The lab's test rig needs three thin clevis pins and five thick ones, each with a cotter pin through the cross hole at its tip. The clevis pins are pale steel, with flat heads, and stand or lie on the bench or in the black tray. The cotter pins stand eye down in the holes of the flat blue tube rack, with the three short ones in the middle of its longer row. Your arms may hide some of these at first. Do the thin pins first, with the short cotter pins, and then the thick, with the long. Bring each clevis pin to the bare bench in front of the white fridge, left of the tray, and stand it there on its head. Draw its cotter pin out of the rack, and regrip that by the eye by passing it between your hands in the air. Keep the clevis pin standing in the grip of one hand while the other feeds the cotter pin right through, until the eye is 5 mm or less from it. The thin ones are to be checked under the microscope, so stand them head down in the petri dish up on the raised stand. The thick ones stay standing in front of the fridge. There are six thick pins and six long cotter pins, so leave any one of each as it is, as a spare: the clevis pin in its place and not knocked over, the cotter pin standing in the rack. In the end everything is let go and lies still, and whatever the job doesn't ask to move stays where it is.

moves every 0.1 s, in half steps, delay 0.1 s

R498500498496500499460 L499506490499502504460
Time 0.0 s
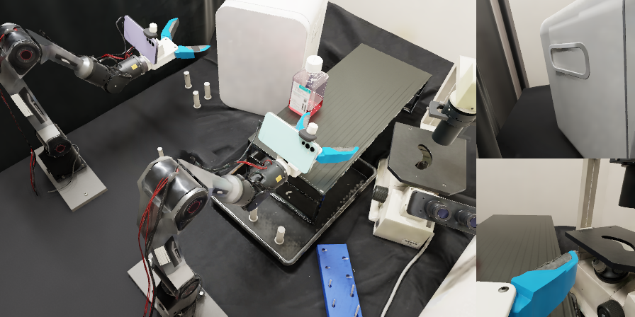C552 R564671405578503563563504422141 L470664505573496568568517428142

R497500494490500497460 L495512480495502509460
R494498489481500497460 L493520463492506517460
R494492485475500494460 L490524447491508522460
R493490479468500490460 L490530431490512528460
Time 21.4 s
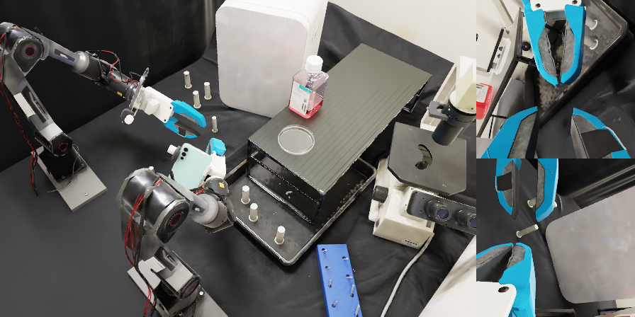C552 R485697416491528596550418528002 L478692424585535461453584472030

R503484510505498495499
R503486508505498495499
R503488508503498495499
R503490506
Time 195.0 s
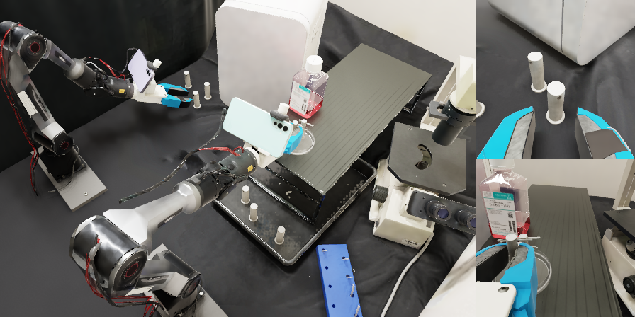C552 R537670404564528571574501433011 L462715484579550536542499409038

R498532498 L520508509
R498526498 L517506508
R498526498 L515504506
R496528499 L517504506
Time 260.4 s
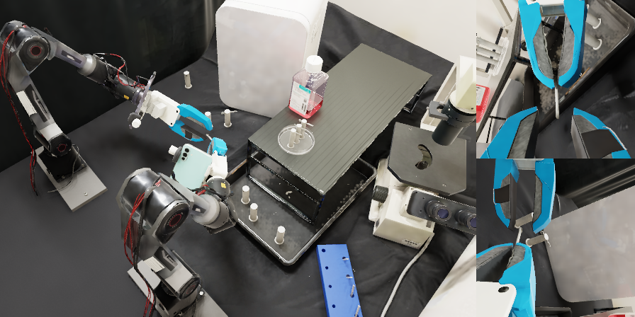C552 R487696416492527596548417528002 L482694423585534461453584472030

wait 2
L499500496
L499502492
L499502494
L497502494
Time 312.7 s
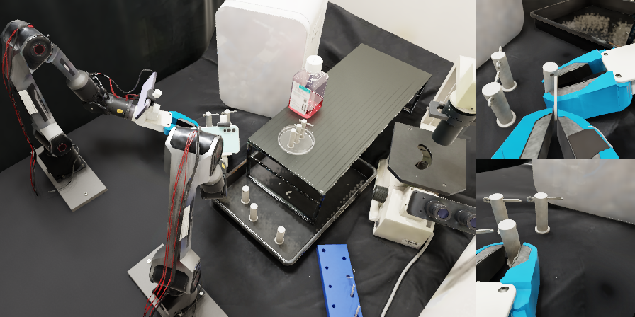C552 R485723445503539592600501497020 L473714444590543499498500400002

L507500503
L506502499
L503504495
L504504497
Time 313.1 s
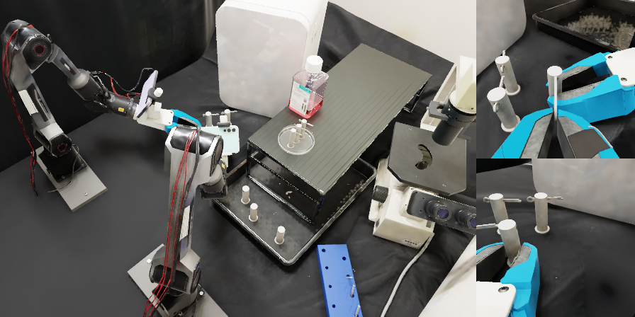C552 R485723445503539592600501496020 L474714445590543499498501400002

L504504497
L504504499
hold
L502502500
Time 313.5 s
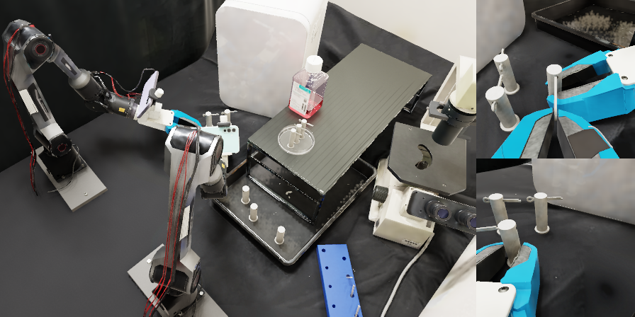C552 R485723445503539592600501496020 L474714445590543499498501400002

hold
L502500502
hold
L502500502
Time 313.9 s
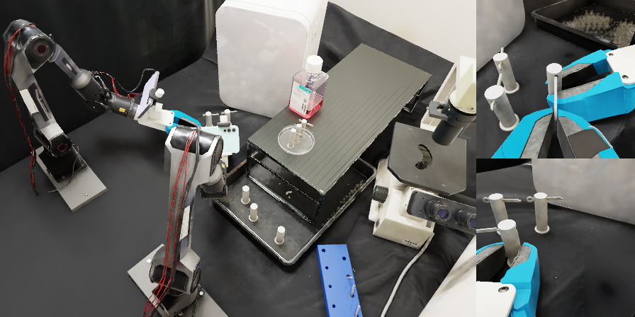C552 R485723445503539592600501496020 L474715445590543498498501400002

L502500502
hold
hold
hold
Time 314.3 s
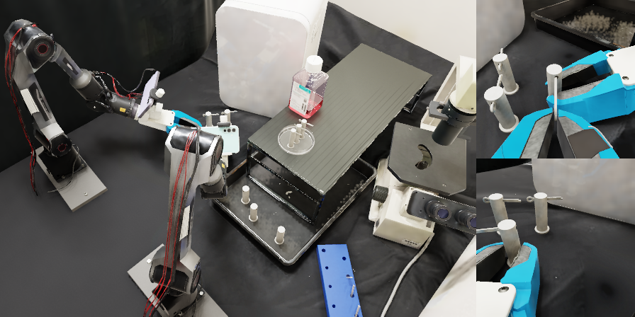C552 R485723445503539592600501496020 L475715445590543498498500400002

hold
L502498498495492507498
L501494494490486514498
L499494494489478520498
L499494494487476522498
L499494494487474522498
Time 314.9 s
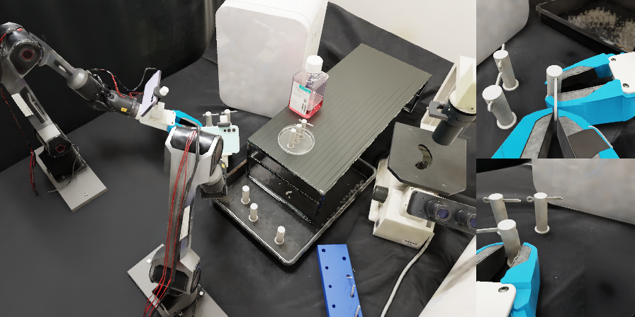C552 R485723445503539592600501496020 L475714444587549503505496400002

L499494494487474522498
L497494492487474522498
L497492492487474522498
L500496498492482515498
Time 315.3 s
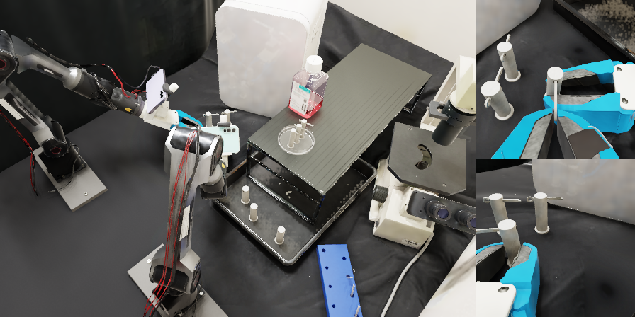C552 R485723445503539592600501496020 L475713442578561511522489403002

L503498504497490508498
L511500506
L517500506
L521502507
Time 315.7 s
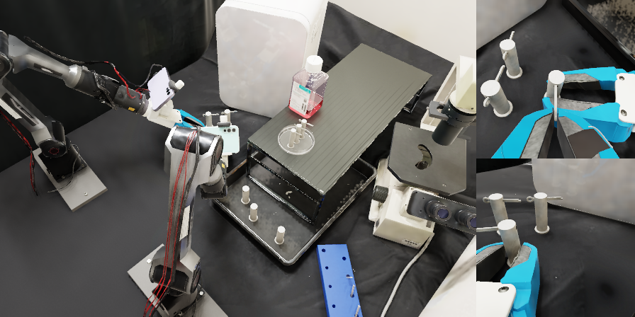C552 R485723445503539592600501496020 L477712442576563512525488404002

L521502507
L515502506
L513502506
L513502506
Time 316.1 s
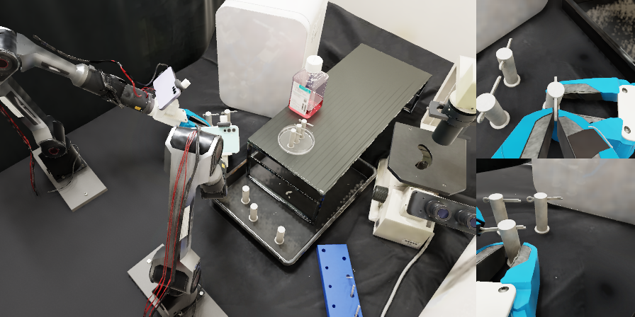C552 R485723445503539592600501496020 L481712443576563512526488404002

L513502504
L511502505
L511500505
L507502503
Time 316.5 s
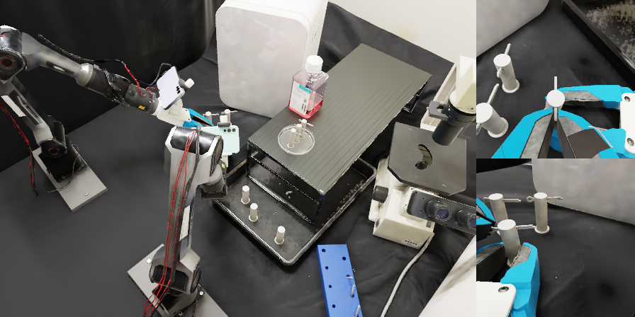C552 R485723445503539592600501496020 L483712444576564513526488404002

hold
hold
hold
R500500500500500500520 L498502500502502502514
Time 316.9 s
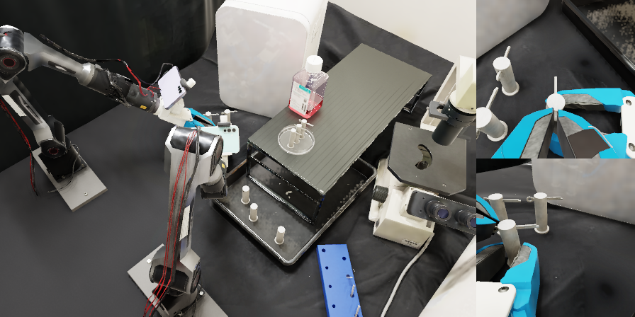C552 R485723445503539592600501496020 L484712444576564513526488404002

R500500500500500500520 L498502500502502502512
R500500500500500500515 L498500500502500502508
hold
hold
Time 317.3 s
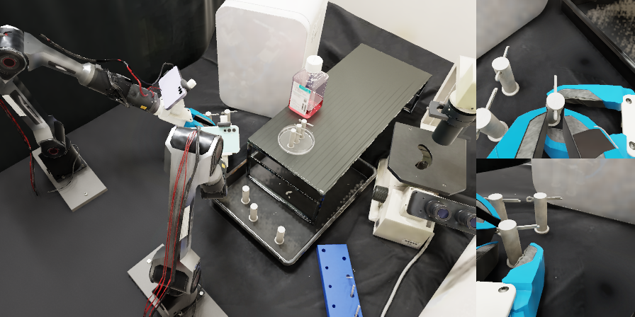C552 R486723445503539592600501496038 L484713444575564513525490404013

hold
hold
L492494497498500498500
L481492495496500499500
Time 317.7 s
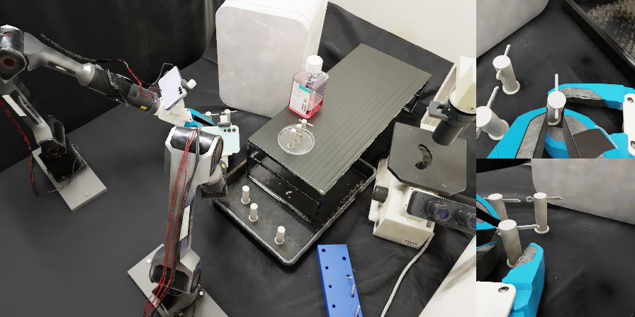C552 R486723445503539592600501496038 L484713444575564513526489404013

L465478493499500494500
L450468489503500492500
R500494488 L445462498514508488500
R500488474 L449458509522514485500
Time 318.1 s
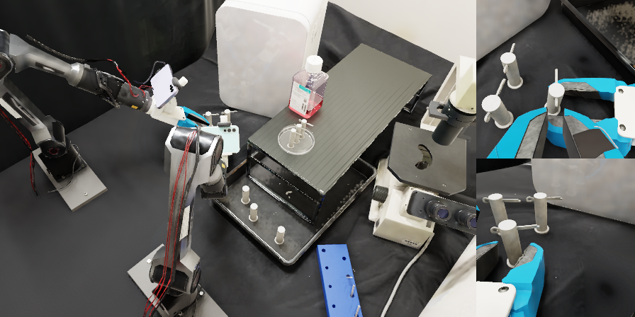C552 R486723445503539592600501496038 L477708443578561514525491404013

R500472458 L450456519532518485500
R500458445 L452454519538520484500
R500456433493502493500 L454456517543520488500
R499460423484506488500 L458458516543518488500
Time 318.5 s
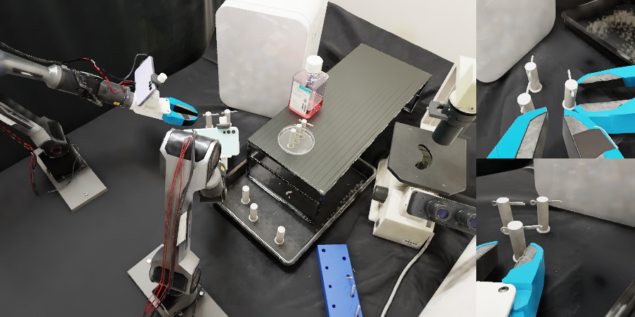C552 R486717438504539592600500496038 L469700449584552519517508402013

R499478439484504488500 L471470508531514491500
R500494433478506487500 L471474506531512493500
R503502421473508484500 L469472509533512493500
R502504429476508485500 L473476508530510496500
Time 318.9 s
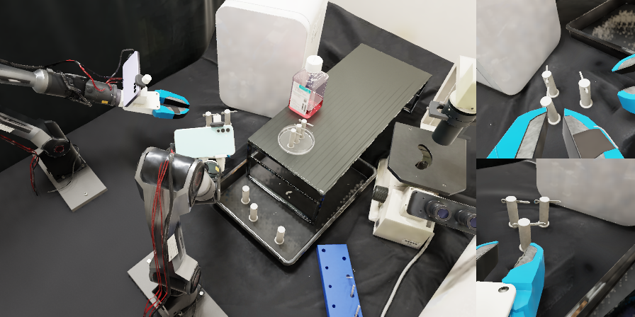C552 R486712427510547588599491494038 L463695453587544523513525404013

R505510422474508488500 L473474506532510495500
R506510416472508490500 L467470509536510497500
R504510431477506493500 L474476504530508498500
R507510426475504496500 L472476504534508499500
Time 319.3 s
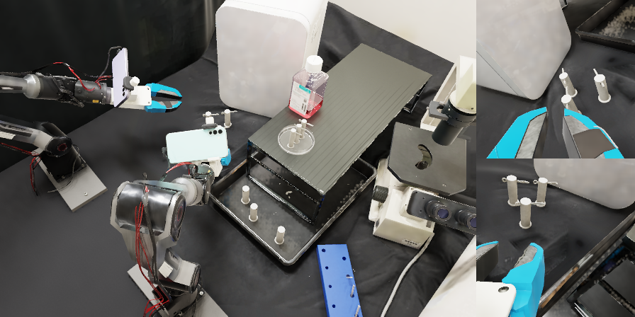C552 R487711415517557580598483491038 L458690457588538529511542410013

R513506419473504494500 L469474509538506499500
R509504438479502495500 L476480503530506500500
R519500439475500494500 L476478501533504501500
R529488437473500494500 L473476506537504503500
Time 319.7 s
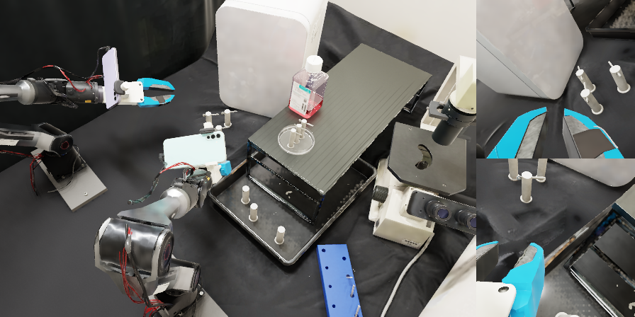C552 R487712404519567572598480493038 L454685459588533534510557418013

R543478431469498494500 L465474511543502506500
R544476429465494495500 L465474511546502508500
R543474433463486497500 L469474509546502510500
R547472437462482500500 L471476508546500511500
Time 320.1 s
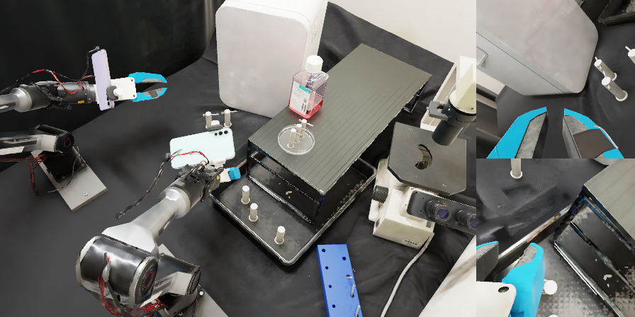C552 R496707393520578559597476499038 L447680464586526543509575435013

R530482457474484500500 L482484499531502508500
R525490462475480506500 L484486500530500510500
R525496462473480512500 L484486500530500510500
R523496466475482512500 L484488502528500510500
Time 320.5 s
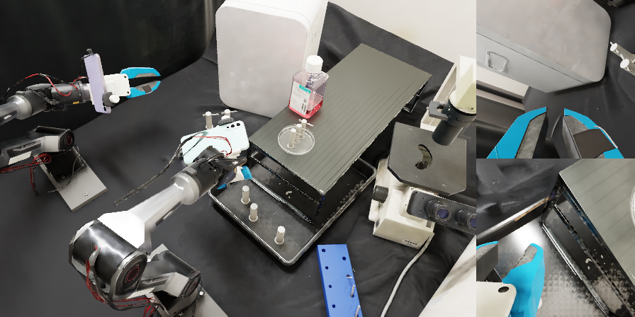C552 R503703386514586548597478511038 L444675466584521549506587451013

R520500473478480515500 L482490503528498510500
R517506475480482517500 L486490500526500512500
R513508480484484516500 L490492497522500511500
R506512485486486516500 L492494497520500509500
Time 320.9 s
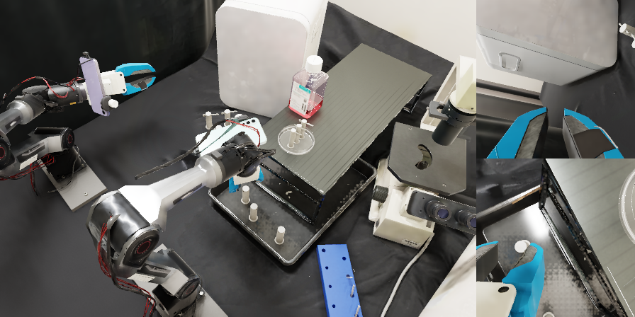C552 R507702382504592540597486522038 L440673468582519554501594465013

R501516490488488516500 L492492499517500508500
R499518492490490516500 L494492499517500508500
R497518496492492513500 L497496496513502508500
R496518499494494513500 L497496496511502506500
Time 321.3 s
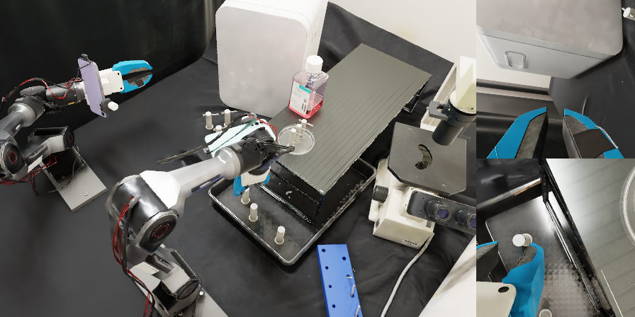C552 R509704381496594534596494528038 L438671469580518557498596473013

R496518501494494511500 L497496496511502506500
R496514499495496509500 L501496494508502503500
R494508499497498507500 L503496492506502501500
R493504497 L505498493
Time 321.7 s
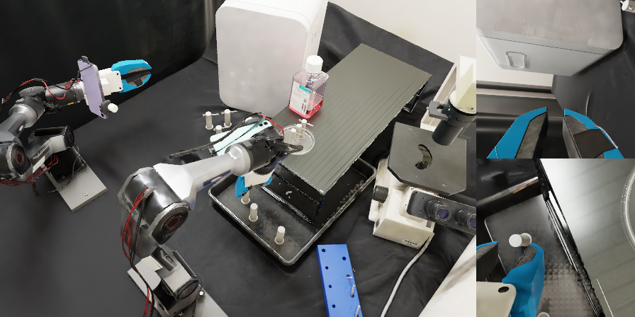C552 R509706381493594532596497529038 L438671469579518558495597477013

R494502499 L505500493
R494502499 L501502496
R494502499
R496502499
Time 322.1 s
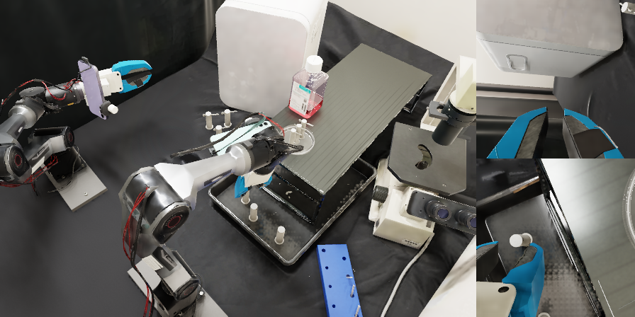C552 R509706381492594532596498530038 L438671469580517558495597478013

L503500495
L503500495
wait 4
R496512503
R495524505
R493534509
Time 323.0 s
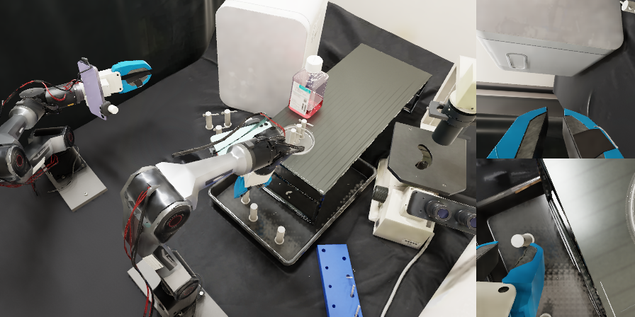C552 R508707381491594532596500530038 L438671468580517558495597478013

R493540509
R494536511
R493530509
R495522507
